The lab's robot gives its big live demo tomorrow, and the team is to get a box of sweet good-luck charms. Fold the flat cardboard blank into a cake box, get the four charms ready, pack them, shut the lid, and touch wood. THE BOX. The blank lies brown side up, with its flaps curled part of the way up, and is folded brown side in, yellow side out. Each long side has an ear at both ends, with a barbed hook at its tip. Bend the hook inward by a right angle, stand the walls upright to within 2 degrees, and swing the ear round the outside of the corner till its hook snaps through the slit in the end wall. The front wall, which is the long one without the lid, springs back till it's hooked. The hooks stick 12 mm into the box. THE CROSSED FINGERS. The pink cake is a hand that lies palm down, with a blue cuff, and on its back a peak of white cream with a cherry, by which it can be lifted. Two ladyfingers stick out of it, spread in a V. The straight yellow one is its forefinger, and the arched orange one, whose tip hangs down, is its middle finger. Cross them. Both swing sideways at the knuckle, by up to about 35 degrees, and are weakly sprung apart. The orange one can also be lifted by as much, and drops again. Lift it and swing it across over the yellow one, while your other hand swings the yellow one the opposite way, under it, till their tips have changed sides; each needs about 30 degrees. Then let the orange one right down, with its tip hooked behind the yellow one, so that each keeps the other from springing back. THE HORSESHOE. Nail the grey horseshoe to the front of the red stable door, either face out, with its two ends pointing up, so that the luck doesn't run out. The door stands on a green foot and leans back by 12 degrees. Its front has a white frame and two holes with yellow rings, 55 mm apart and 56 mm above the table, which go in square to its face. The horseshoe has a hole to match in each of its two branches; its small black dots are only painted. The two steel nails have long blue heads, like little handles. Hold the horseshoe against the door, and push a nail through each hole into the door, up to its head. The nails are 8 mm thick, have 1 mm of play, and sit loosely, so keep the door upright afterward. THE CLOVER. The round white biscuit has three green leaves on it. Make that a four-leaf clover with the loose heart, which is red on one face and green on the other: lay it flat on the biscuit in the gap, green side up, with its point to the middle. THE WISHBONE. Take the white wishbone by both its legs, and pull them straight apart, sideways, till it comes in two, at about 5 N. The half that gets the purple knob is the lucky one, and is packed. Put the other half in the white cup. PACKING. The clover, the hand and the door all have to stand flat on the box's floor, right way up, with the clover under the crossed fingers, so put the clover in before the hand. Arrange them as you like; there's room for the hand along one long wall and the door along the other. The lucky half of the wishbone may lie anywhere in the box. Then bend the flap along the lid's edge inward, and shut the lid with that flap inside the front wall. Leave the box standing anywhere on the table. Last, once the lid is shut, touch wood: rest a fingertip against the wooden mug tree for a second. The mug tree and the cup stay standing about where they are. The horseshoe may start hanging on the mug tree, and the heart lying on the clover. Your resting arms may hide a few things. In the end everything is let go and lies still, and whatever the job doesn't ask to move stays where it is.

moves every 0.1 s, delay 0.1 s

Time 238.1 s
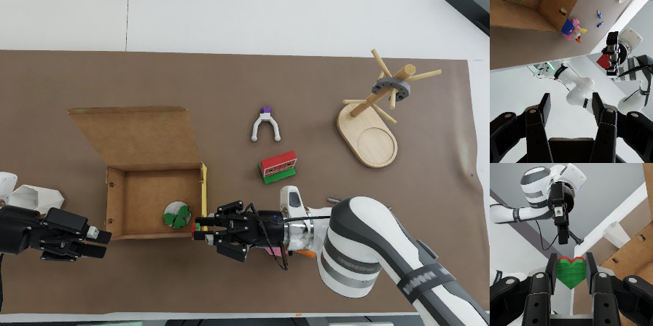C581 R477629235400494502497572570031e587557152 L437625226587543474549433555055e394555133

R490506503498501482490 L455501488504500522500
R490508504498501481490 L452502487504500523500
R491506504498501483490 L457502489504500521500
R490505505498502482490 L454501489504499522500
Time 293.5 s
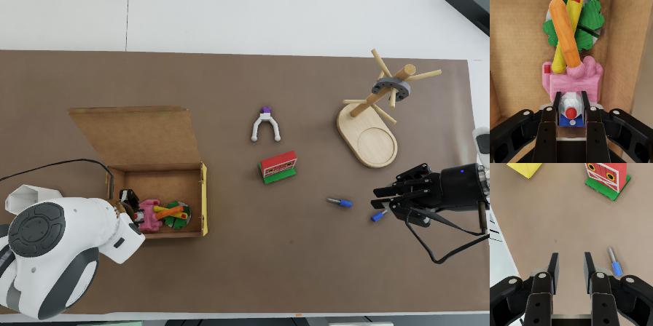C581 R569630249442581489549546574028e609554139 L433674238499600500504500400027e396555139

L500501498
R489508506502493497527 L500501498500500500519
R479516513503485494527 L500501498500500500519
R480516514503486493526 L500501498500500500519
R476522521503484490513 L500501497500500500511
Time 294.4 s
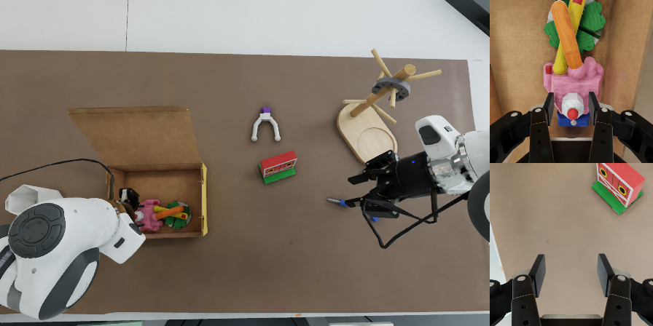C581 R558638253451585481533538586055e601555148 L433674239500600500503500400046e396555138

R485516522503484489500 L499476496
R481518523503482489500 L498467493
R478520524503480488500 L497463492
R484515520502484490500 L496470491
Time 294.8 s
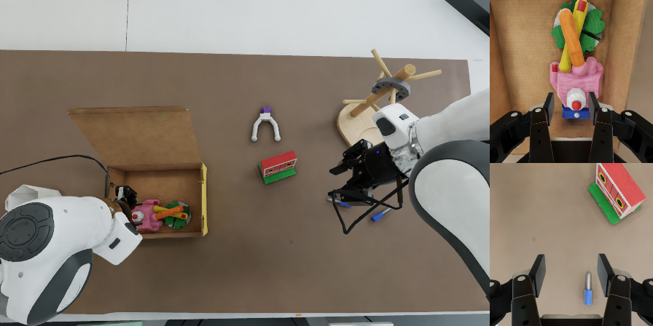C581 R551643258462590478521531593055e594557157 L434667240500600501503501400046e395555136

R480518522502482488500 L500466489
R478521524502480487500 L503463486
R484516520501484489500 L503471487
R482517521501484489500 L508468484
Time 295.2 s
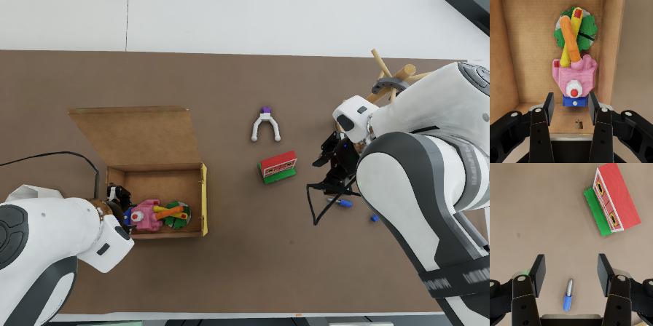C581 R544649263474594477507526596055e587561163 L435657239500600502502502400046e393555131

R483517521502483489500 L512467480
R484515520502483490500 L514468479498497500500
R482515520502483490500 L517465477498497500500
R482515520502483490500 L518466476497497499500
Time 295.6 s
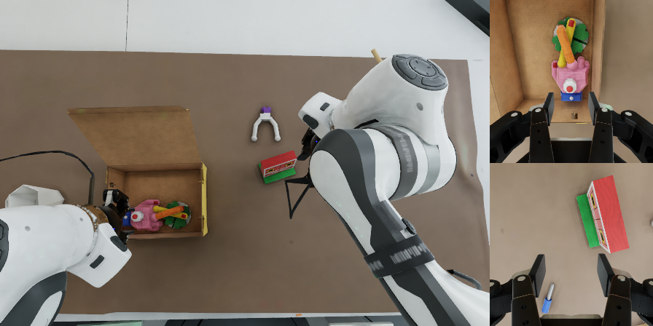C581 R537654267484596477494523597055e580565170 L438648237499600502501502400046e392555127

R484514519501485490500 L518468477497497499500
R487512517501487491500 L516474479497496499500
R489511516501489491500 L511485483497496499500
R491509515501490492500 L507493486497496499500
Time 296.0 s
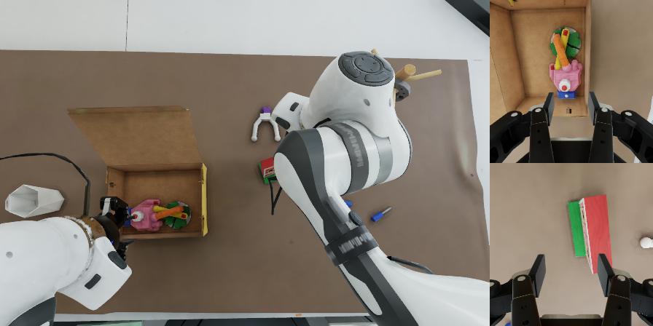C581 R531659271493597478482521596055e574570174 L442638233499600503500503400046e391556124

R493507514501491492500 L505499488497496498500
R494506512500492493500 L504500489497496498500
R495505511500493494500 L504500489497496498500
R496504510500493494500 L504500489497497499500
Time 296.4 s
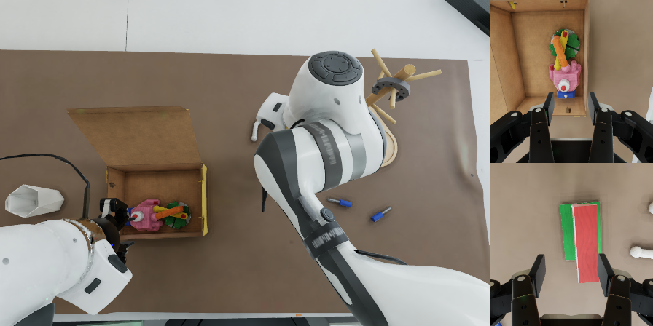C581 R528661273499598479475520595055e571573177 L442637233499600503501503400046e391556123

R496504510500493494500 L504500489497497499500
R496504510500493494500 L504500489497497499500
R497503509500495494500 L504500489497497499500
R499502507500496495500 L504500489497497499500
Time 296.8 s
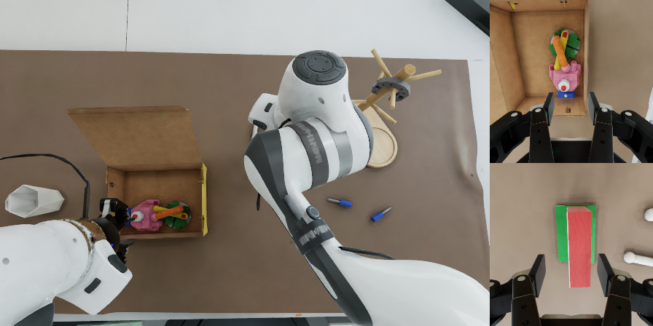C581 R526663275502598480471520594055e569575178 L442637233499600503501503400046e391556123

R501501506500498496500 L503500491497497498500
R502500505499498496500 L502499493498498499500
R503499505499498496500 L500499497
R503499505499498496500 L499499498
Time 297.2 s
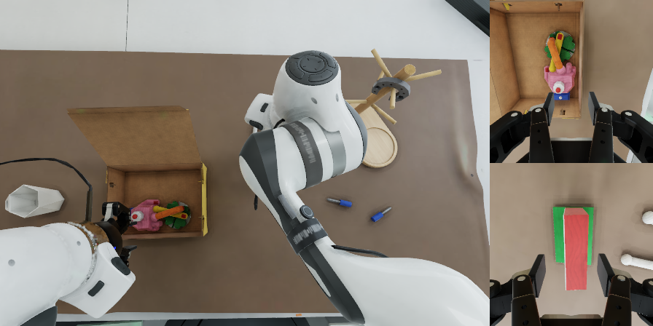C581 R526663275503598480470520593055e568576179 L444638230499600500503500400046e390556123

R503500505499499496500
R503500505500499496500
R503501504500499496500
R503500504500499496500
R503500504499499497500
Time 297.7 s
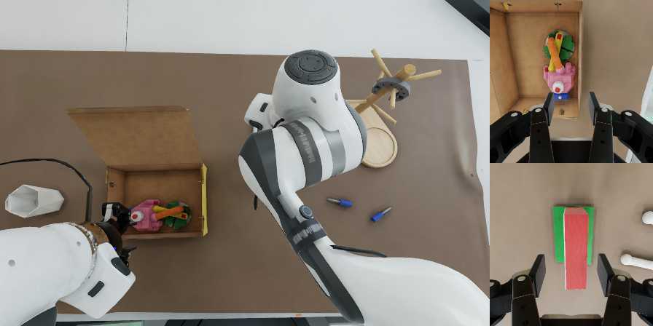C581 R526663275503598480469520593055e568576179 L443638230499600500503500400046e390556123

R503500504499499497500
R503500504499499497500
R503500504499499497500
R503500504499499497500
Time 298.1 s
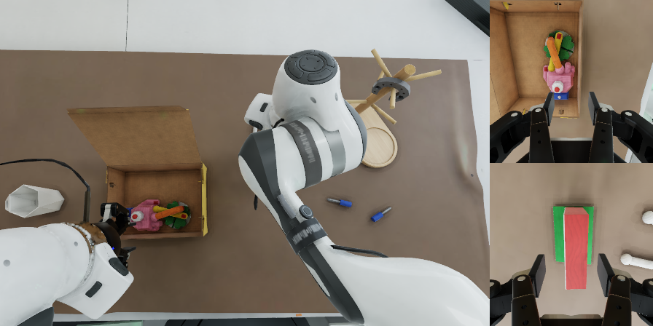C581 R526663275504598480469520593055e568577179 L443637230500600500503500400046e390556123

R502501505500499497500
R501501505
R501501503
hold
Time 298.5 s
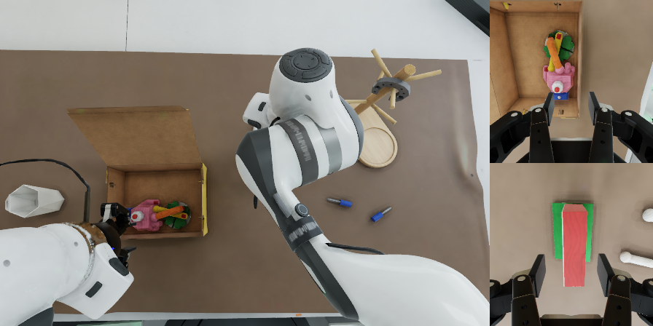C581 R526663276506598480469521593055e568578180 L443637230500600500503500400046e390556123

R501507501
R501513501
R501514501
R501516500
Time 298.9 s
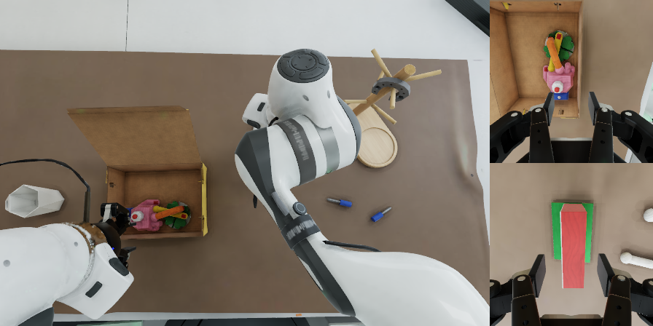C581 R526665276507598480469521593055e567578181 L443637230500600500503500400046e390556123

R500515500
R500514500
R501511499
R501510498
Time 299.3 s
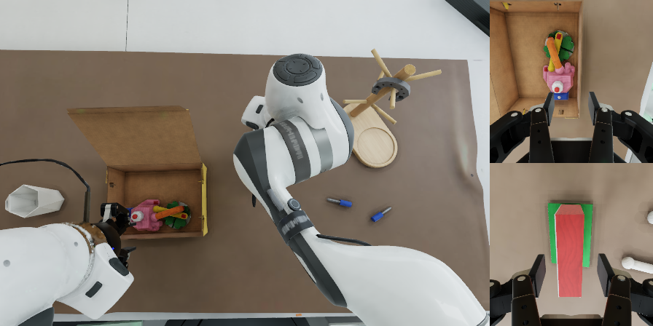C581 R526669277508597479469522592055e566580182 L443637230500600500503500400046e390556123

R502510497
R502511497
R502512496
R502510496
